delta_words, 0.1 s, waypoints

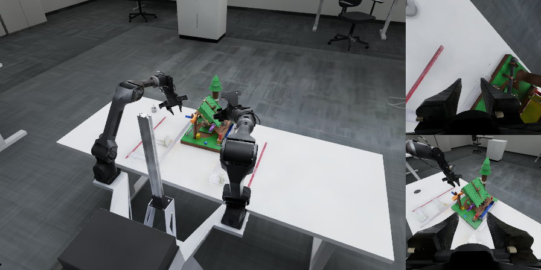R 94 645 965, -27 53 81, 95 -1 32, 60. L -156 838 1275, 18 96 20, 95 -22 23, 40. Camera 926, 0 62 78, 100 1 0

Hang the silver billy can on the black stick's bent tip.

R right 0 tipaway 0 open 1 L left 120 down 30 away 80 tipaway 28 ccw 26 tipleft 28 open 18
